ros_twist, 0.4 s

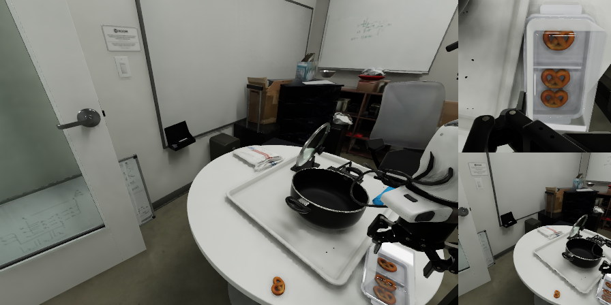R 388 53 87, -1 0 -100, -99 -11 1, 89. Camera 476 533 532, 62 -63 -47, -71 -70 -1

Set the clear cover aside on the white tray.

twist: {linear: {x: -0.001, y: 0.001, z: -0.023}, angular: {x: 0.00, y: 0.00, z: 0.02}}
gripper: {position: 0.089}
